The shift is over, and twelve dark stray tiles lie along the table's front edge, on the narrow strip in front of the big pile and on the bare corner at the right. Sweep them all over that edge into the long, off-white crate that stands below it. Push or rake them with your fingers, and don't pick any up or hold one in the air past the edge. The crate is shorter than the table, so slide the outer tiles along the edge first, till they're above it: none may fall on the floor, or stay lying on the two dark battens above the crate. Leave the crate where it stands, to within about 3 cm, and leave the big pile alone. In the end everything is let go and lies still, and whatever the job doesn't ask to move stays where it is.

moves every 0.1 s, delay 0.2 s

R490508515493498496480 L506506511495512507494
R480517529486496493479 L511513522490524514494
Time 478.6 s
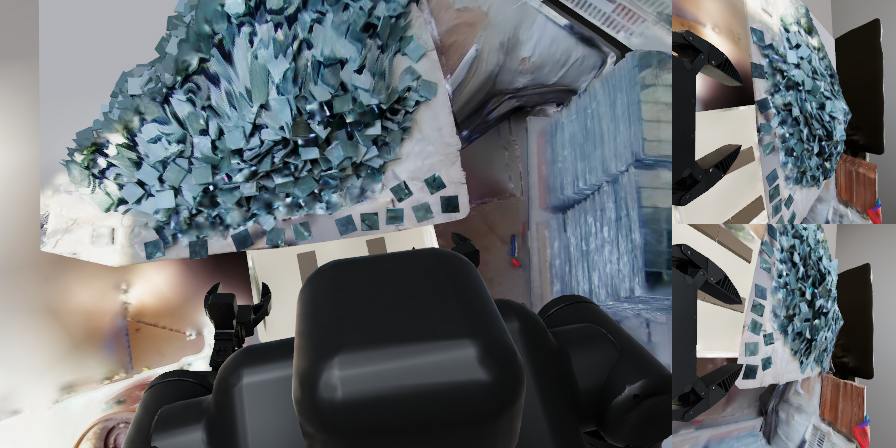C576 R558761313471558576594501535094e598677201 L450765289499562578600501500095e451676172

R470514548484494492460e501541567 L513510534490529517488
R468520551481493490465e494543588 L515512534490530517490
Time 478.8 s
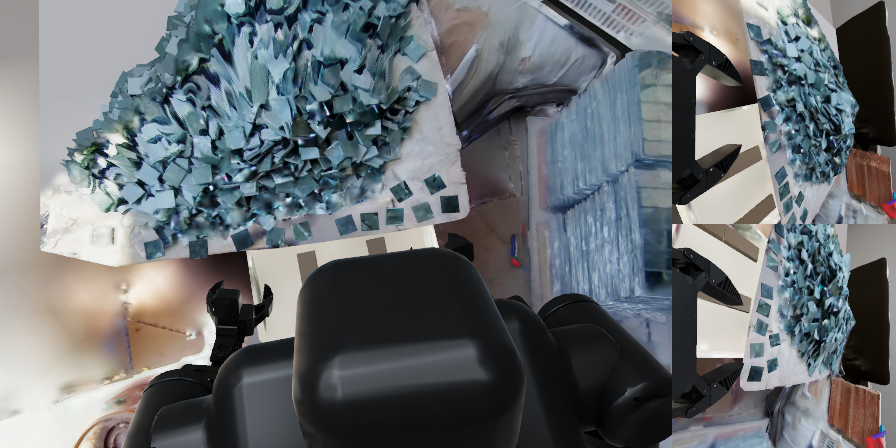C576 R555766317472569567593501537082e598682208 L452769292505569572598511483092e445678177

R467522553481492489465 L516513534490530516486
R468528549480493490479 L514515533489530517490
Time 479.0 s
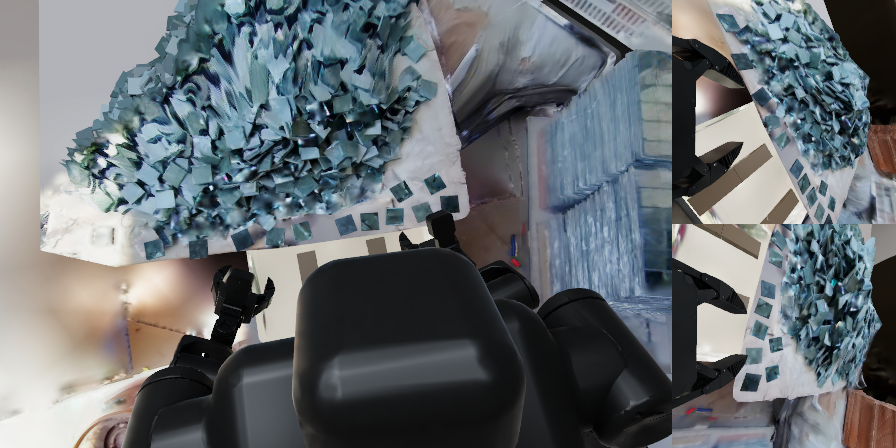C576 R549772326476581554591500542056e596690224 L455772298511576564590520461085e437682186

R473531540482494492489 L514517532489530517489
R480533531484495492500 L513518531489530517493
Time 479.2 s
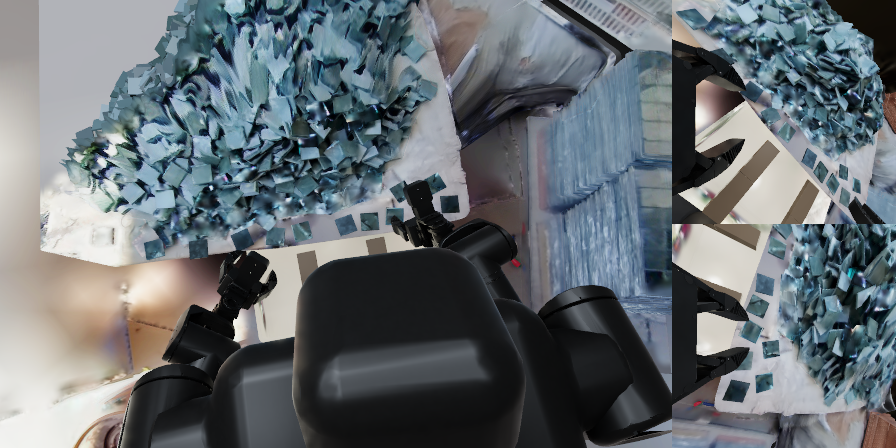C576 R543779334480590539589499546039e590695243 L457776303514583554576526440077e429685198

R490521514490497495500 L512521528489531518500
R496505506498499498500e502495520 L510523528489531518500
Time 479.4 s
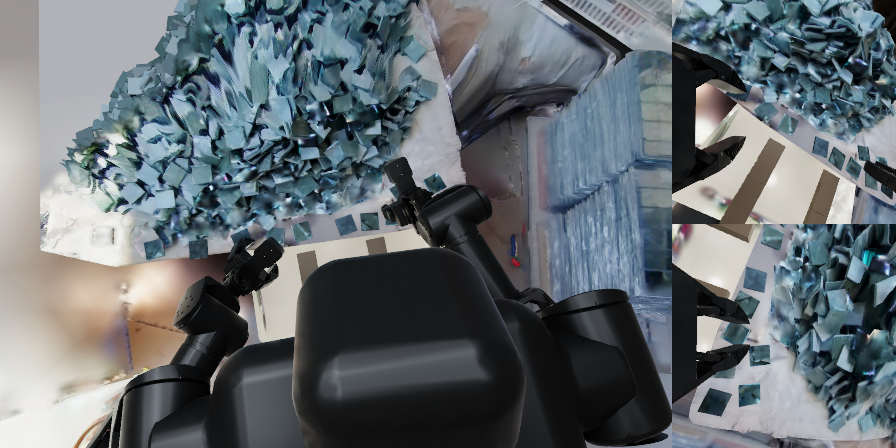C576 R539786341484595528587500549036e583696259 L460780309515589543558528423072e425688212

R501502499e510497507 L507526523489529518500
R503501501 L506526521490528517500
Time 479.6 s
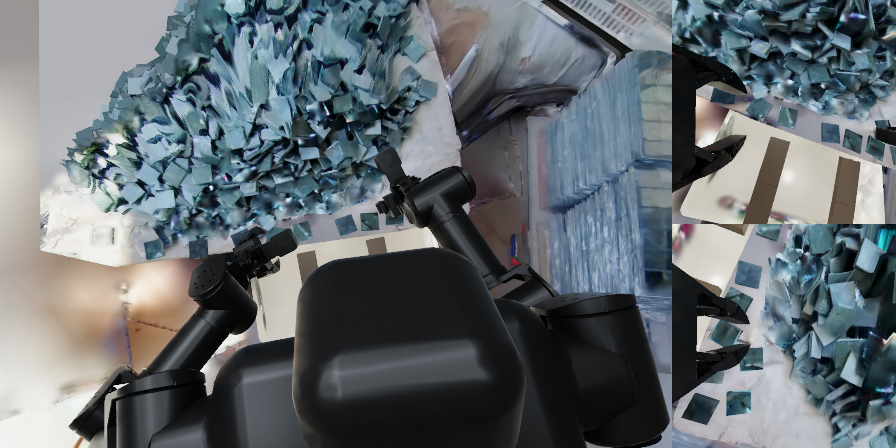C576 R537787342484595526587501550036e582695265 L463785313511594532535526410071e424689226

L504516512494516510500
L499504507498504503500
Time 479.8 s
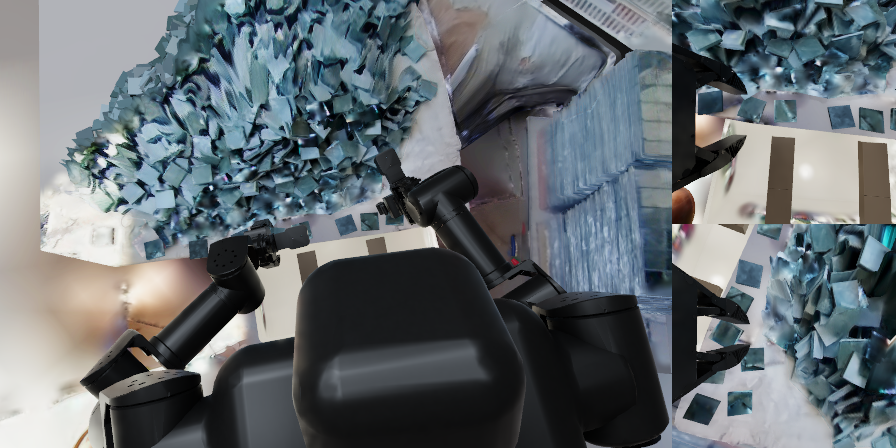C576 R538787342485595526587500550036e583695266 L464791317505597523512522403071e426689237

hold
hold
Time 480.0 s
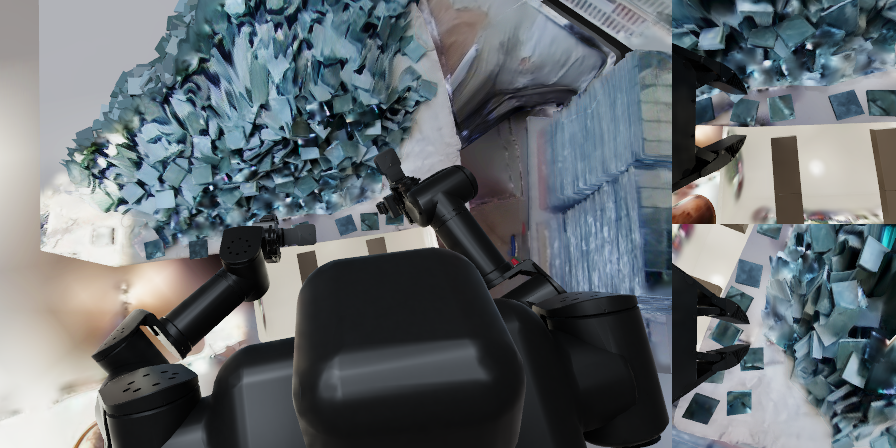C576 R538787342485595526586500550036e583695266 L464792319503598521508521403071e427689242

hold
hold
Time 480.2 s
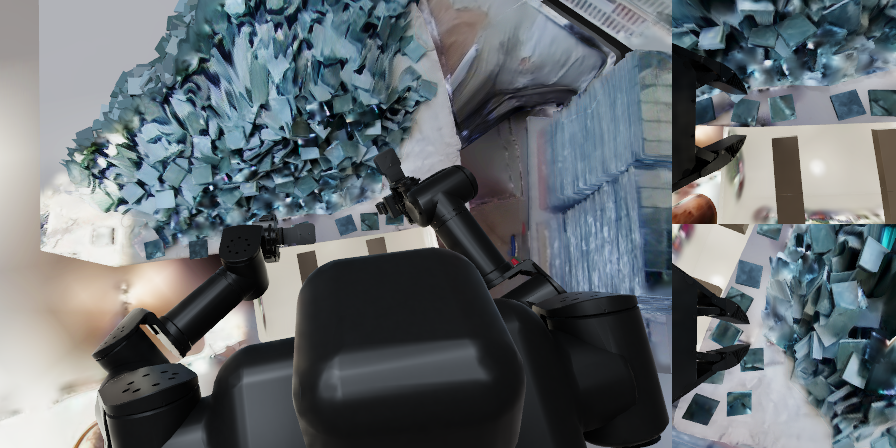C576 R538787342485595526587500550036e583695266 L464792319504598521508521402071e427689242

hold
hold
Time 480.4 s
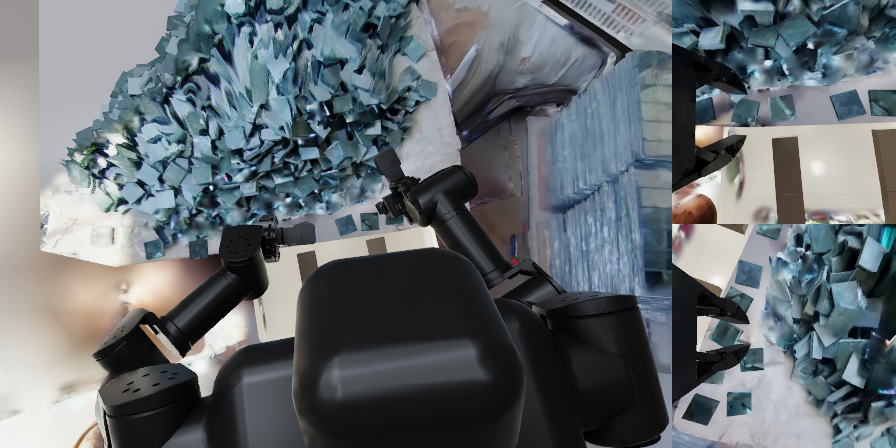C576 R538787342485595526587500550036e583695266 L464792319504598521508520402071e427689242

hold
R501502500 L500502501500505500500
R501504500 L500505502501510500500
R501505499 L496505502501509501500
R500506499 L496505501500505501500
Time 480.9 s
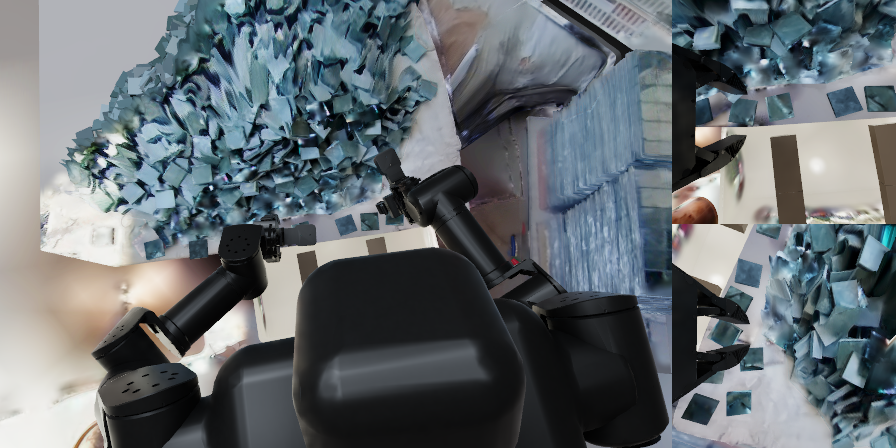C576 R538788342485595526587500550036e583695266 L465793319506598521501521402071e426688243

R500506500e505497507 L498505502
R500505500e506497508 L499505501
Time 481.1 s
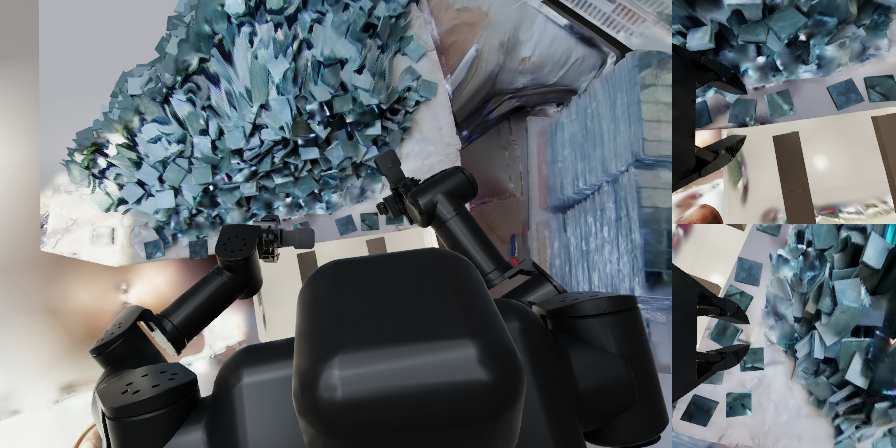C576 R538789342485595526587500550036e583695266 L464794319506598520497520402071e426688244

R502505501 L501505501
R499506499 L500505500
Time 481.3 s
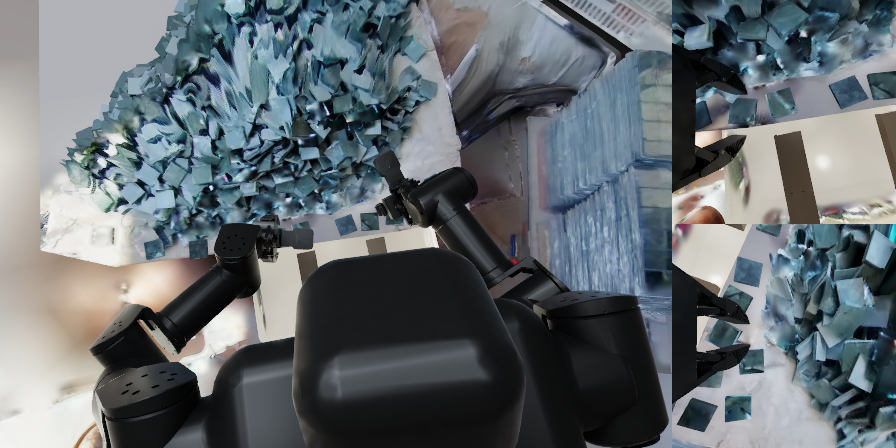C576 R539790342485595526587500550036e584694267 L464795319506598520497520402071e426688244

R499505499 L500504501
R499503500 L500504501
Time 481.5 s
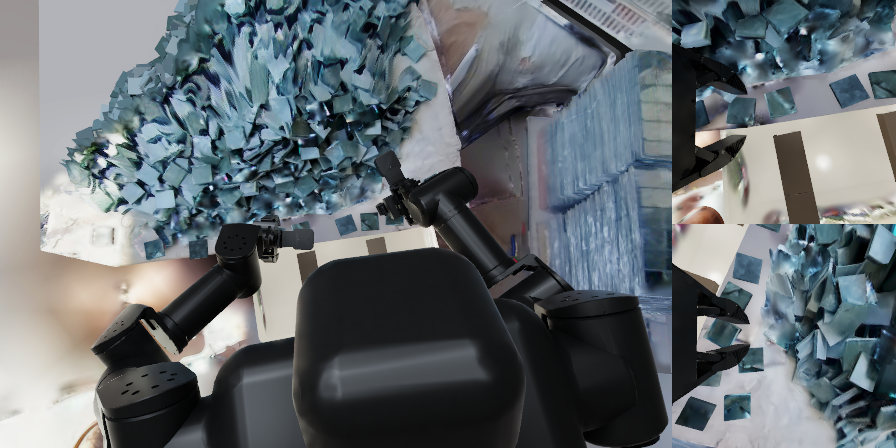C576 R539791342485595526587499550036e585694268 L464796319506598520497520402071e427688244

R498503500 L501504501
R498504500e503498506 L500504500
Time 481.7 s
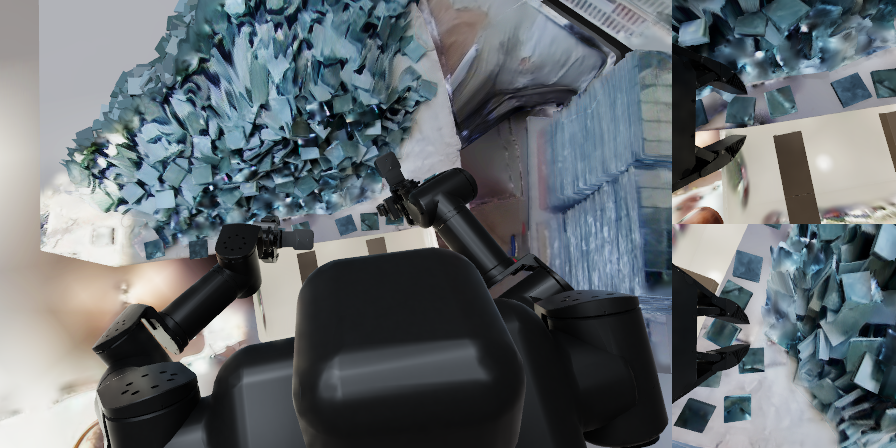C576 R539792342485595526587500550036e584694268 L464797319506598520497520402071e427688245

R498504499e504497507 L500504500
R502504501 L500504500
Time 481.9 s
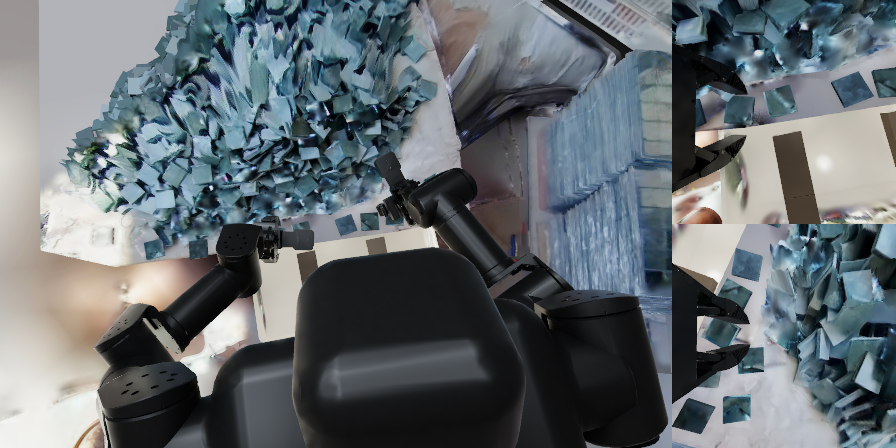C576 R538793342485595526587500550036e585694269 L464797319506598520497520402071e427688245

R501505499 L500504500
R500500500 L500500500
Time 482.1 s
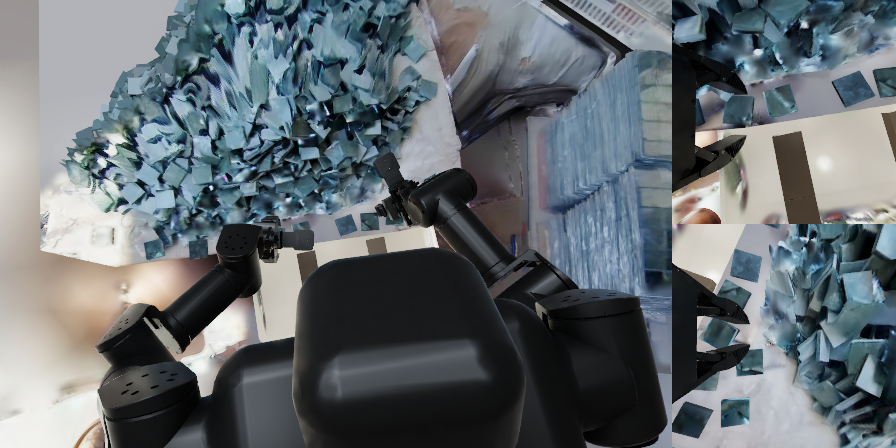C576 R538793343485595527587500550036e585694270 L464798320506598521497521402071e428689245

R500500500500500500500 L500500500
hold
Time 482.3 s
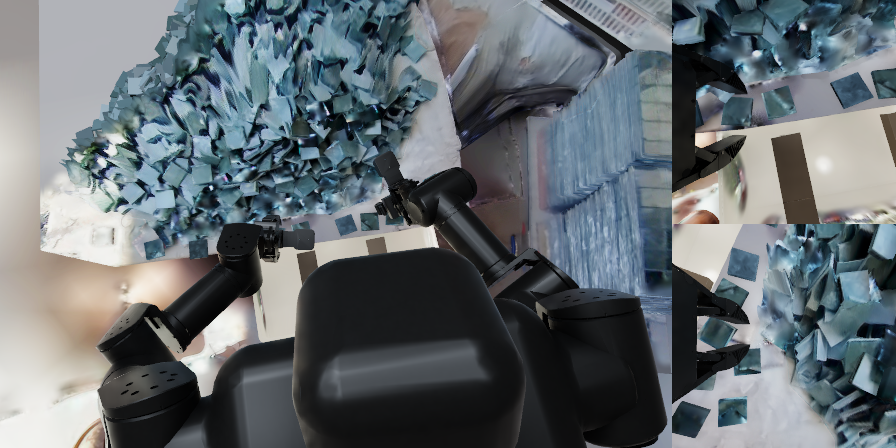C576 R538793343485595527587500550036e585693270 L465798320506598521497521402071e428689245

hold
hold
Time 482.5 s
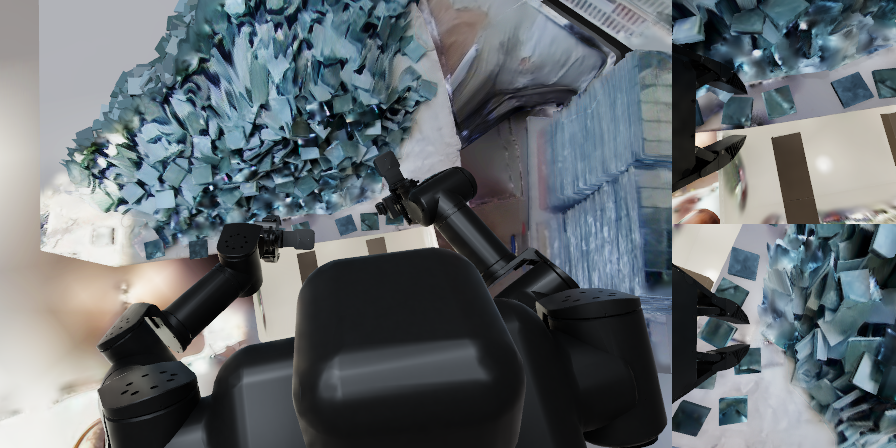C576 R538793344485595527587500550036e585693270 L465798320506598520497521402071e428689245

R499502499 L500501500
R499503499 L500503500
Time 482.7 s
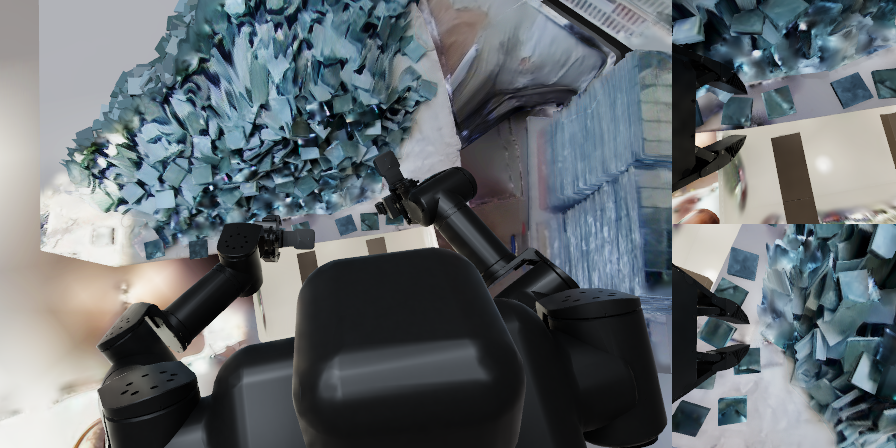C576 R538793344485595527587500550036e585693270 L465798320506598520497521402071e428689245

R500502499 L500502500
R500502498 L499502499
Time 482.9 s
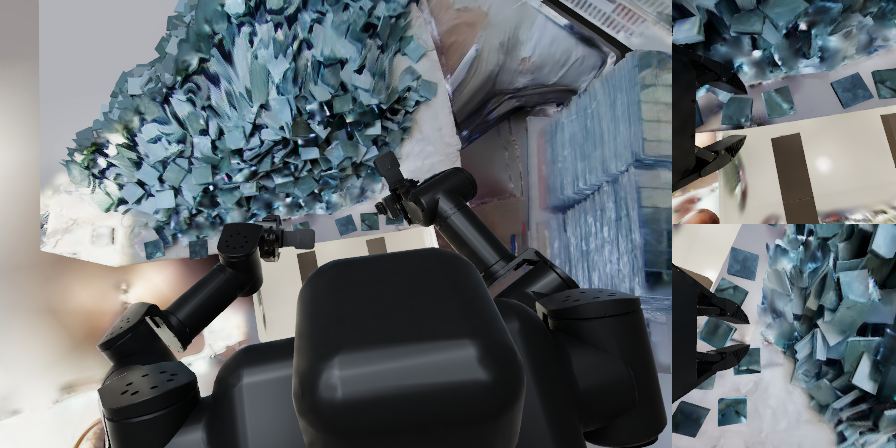C576 R538793344484595528587500550036e585693270 L465798320506598521497521402071e428689245

R500502498 L499502498
R500502498 L499502498
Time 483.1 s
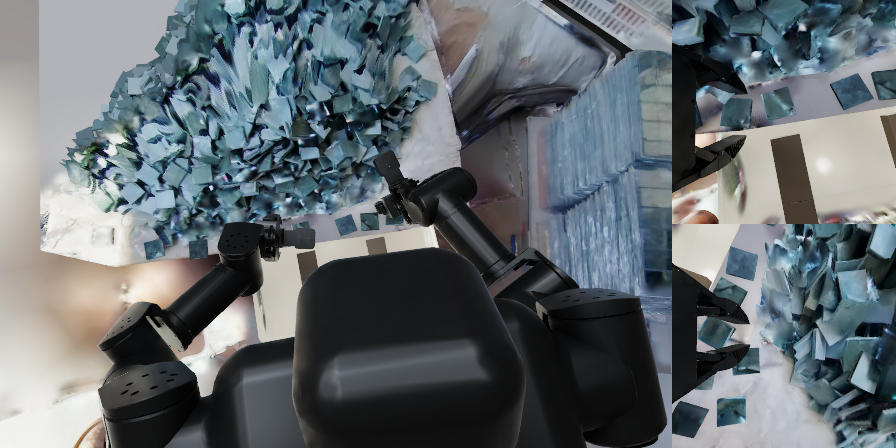C576 R538793344484595528587500550036e585693270 L465798320506598521497521402072e428689245

R500502497 L499502498
R501502497 L499502498
R501502497 L499502498
R500502497 L499502498
R501502494 L497501494
R502501491498500499500 L494500491
R504501489 L493500484
R505500489 L493501480
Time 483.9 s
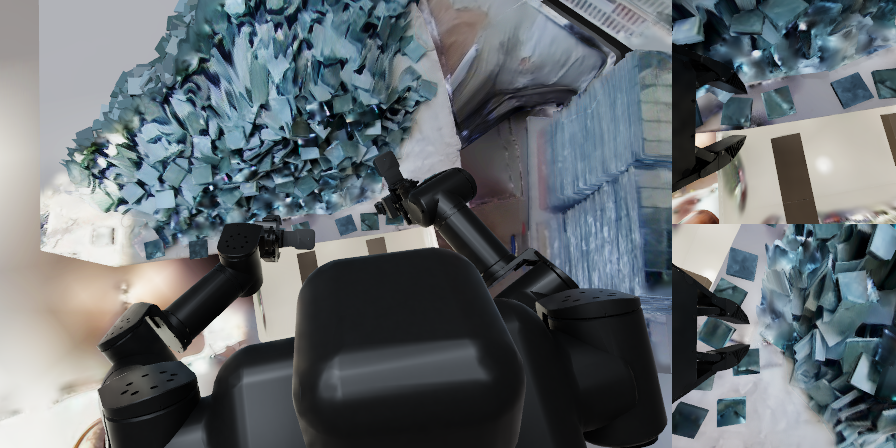C576 R538793343485595527587500550036e585694270 L464798319506598521497521402071e427688244

R510500483 L494502476
R513500478e520500485 L493502475
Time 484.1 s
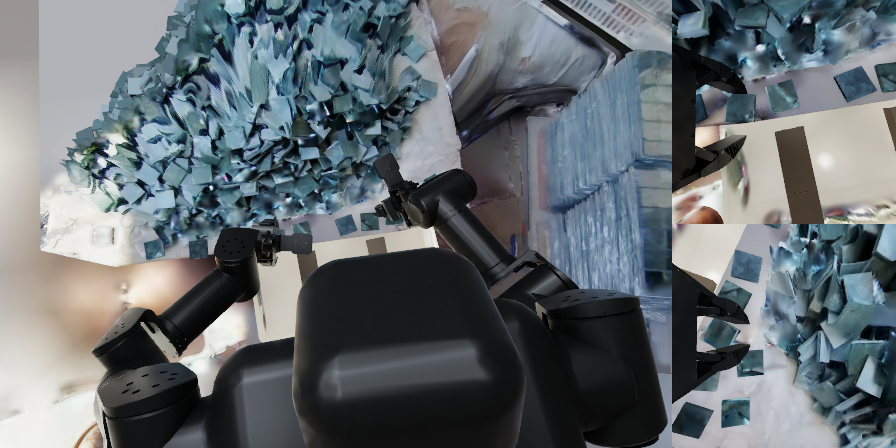C576 R538793341485595526587500550036e587694268 L463798315506598520497521402071e425688241

R515500476e522499484 L494498479500491499500
R515500477 L495494483499482498500
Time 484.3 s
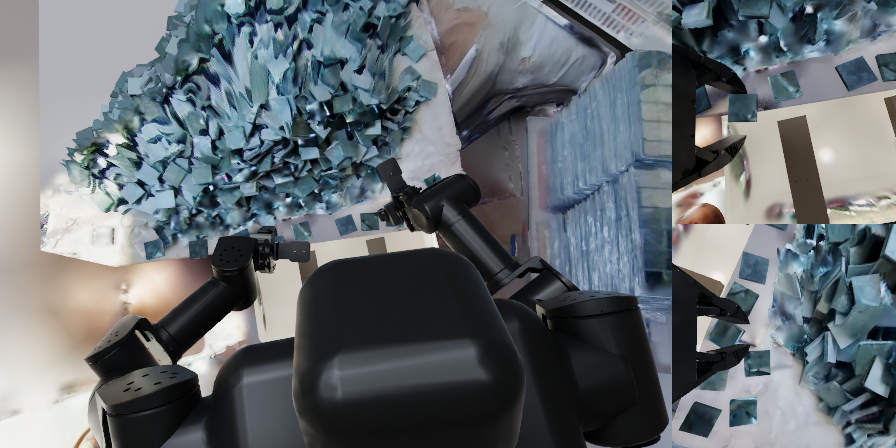C576 R541793337485595526587500550036e590694265 L461798310506598521497521402071e424688238

R513500476 L496490492498473496500
R514500477 L494488500498466496500
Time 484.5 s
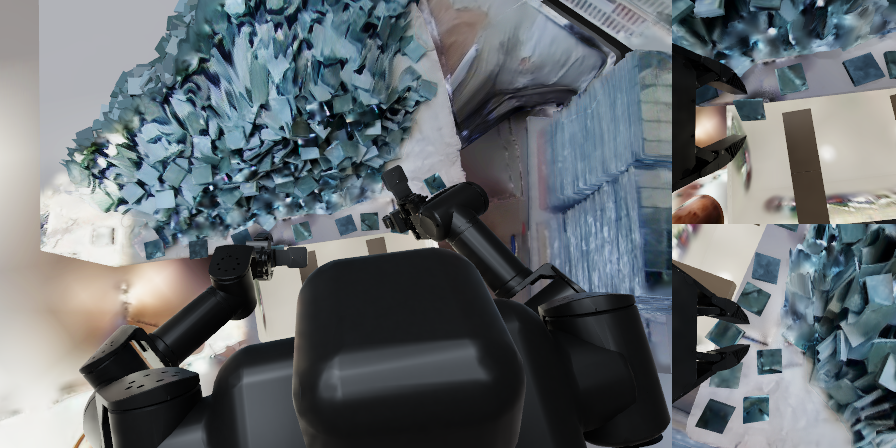C576 R544793332485595526587500550036e594694261 L459797307504598520509520402071e424688234

R513494481500512500500 L493489507498463496495
R511488486500523500500 L491492509498463496495
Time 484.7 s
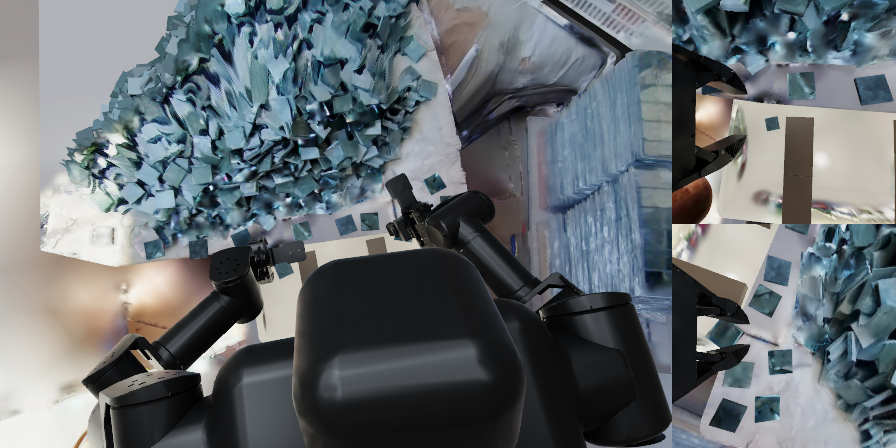C576 R546793327485595526587500550036e596694256 L458795306501598519534518408071e427690232

R510487498499533501500 L488494511498463496493
R516489510500539501500 L487496510498463496495
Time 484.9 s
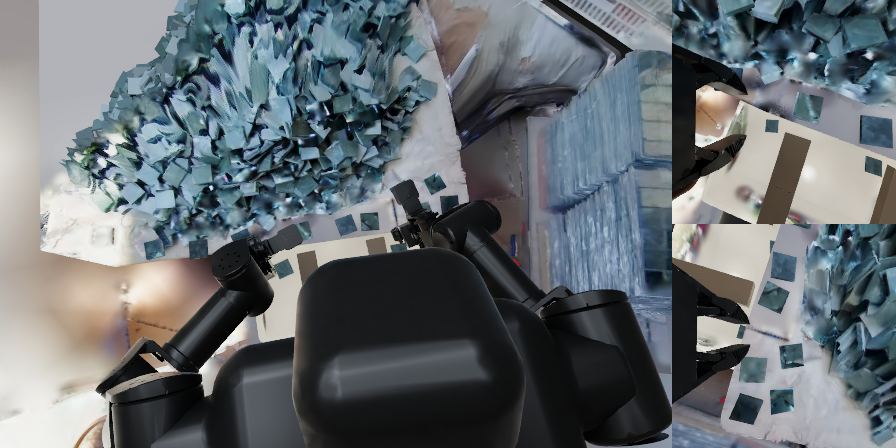C576 R549791324490596528593499536036e594695250 L456793308499598518558515420068e433693231

R518494516500541501500 L486497510497463496495
R520500515500541501500e469503497 L486498509497463495500
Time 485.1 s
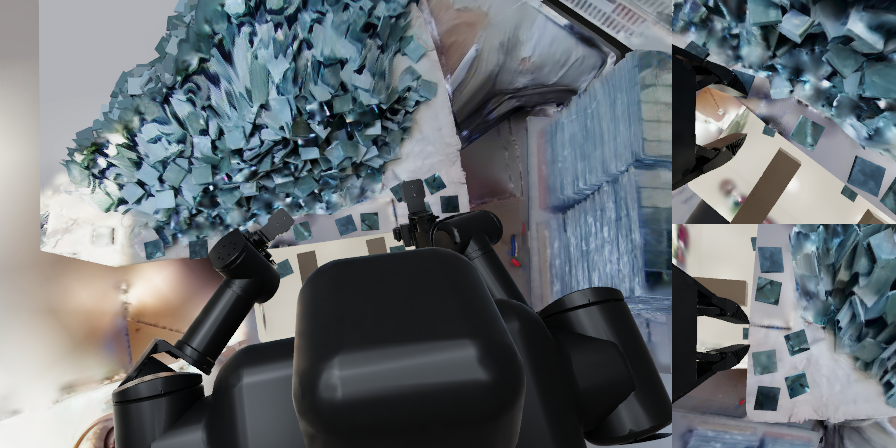C576 R552788326498595530600499509036e585697244 L453792311497599516577512438064e440696233

R519503515500541501500e491501507 L485498511498462496500
R522505514500540500500 L484498510497462496500
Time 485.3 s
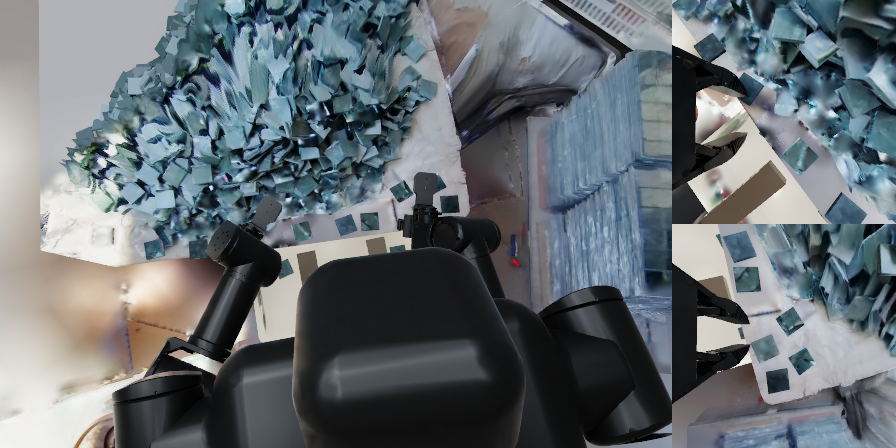C576 R555788329506595529598500478036e578698243 L451792312497599512591508460062e448697236

R511503508500521500500 L487499510497462495500
R501501502499505500500 L485498511498462496500
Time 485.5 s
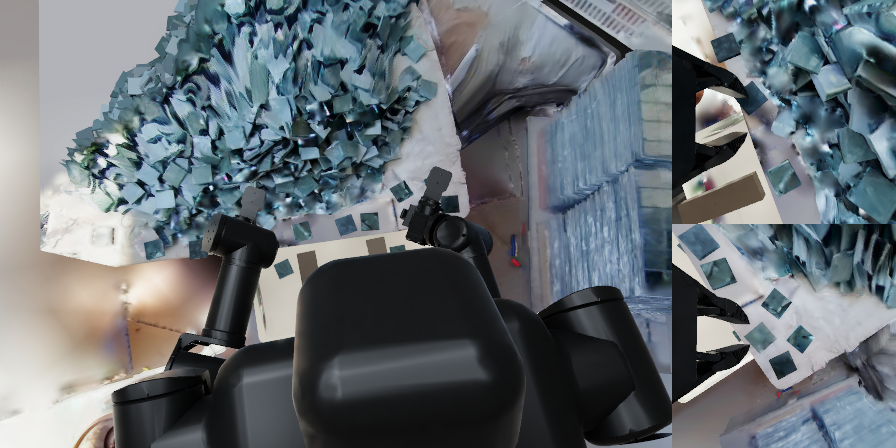C576 R560789333515595526587500450036e576698244 L448792314496599509599505486061e455697241

Re516499506 L484498510498462496500
R499499501e520499506 L480498510497460496500
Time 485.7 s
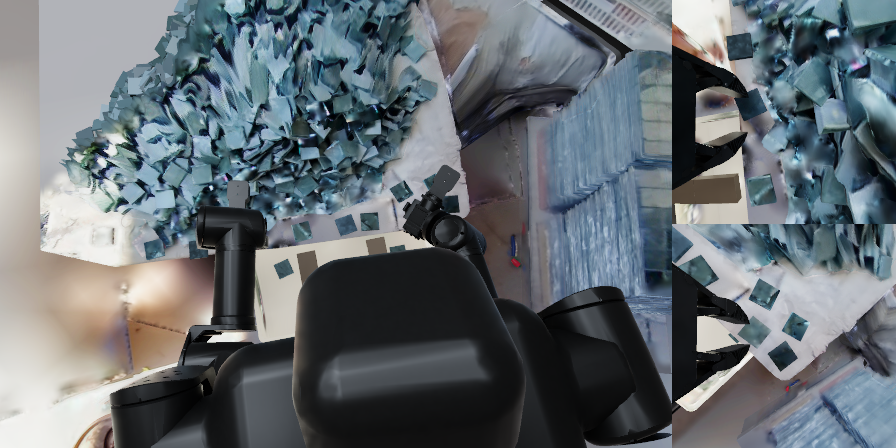C576 R561789333516596525585499447036e577698245 L446792316497600507599502511061e458696246

R502500501 L486498506498472497500e488495513
L491498502498486498500e493497507
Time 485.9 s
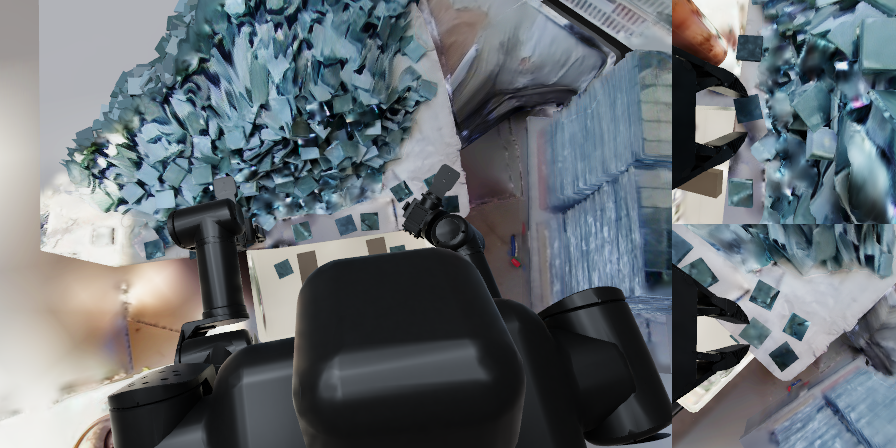C576 R561789333516596524584499446036e579698246 L444792318497600505594501533061e456695249

R501499501 L495500500499496499500
hold
